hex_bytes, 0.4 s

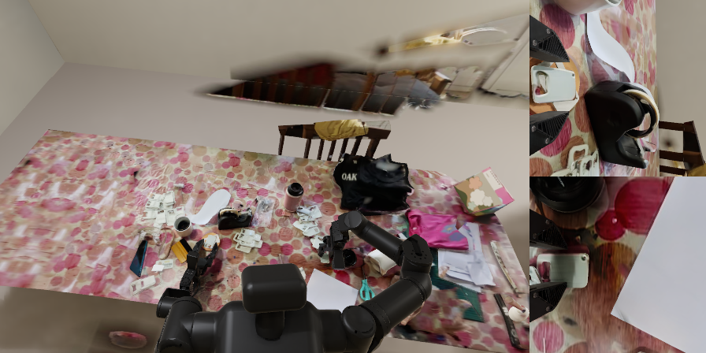R 321 1321 478, 0 100 0, -100 0 4, 40. L -221 1298 518, 24 34 91, 97 0 -25, 59. Camera 1333, 2 82 57, 100 -3 0

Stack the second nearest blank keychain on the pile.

8AB7F375E7FA807814C038D18F97057A47E8833744
